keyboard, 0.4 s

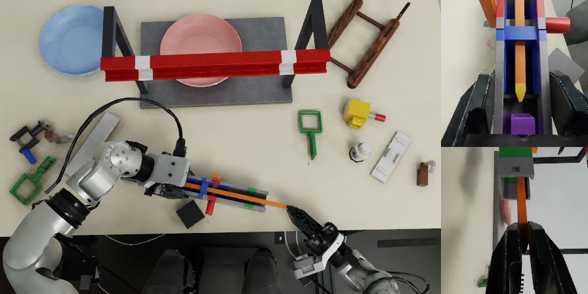R 138 757 92, -74 0 68, 0 -100 1, 7. L -67 754 143, 69 71 -16, -22 -1 -98, 38. Camera 830, 0 96 28, 100 0 0

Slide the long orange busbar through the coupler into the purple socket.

R> a10 w2 x7 L> x38
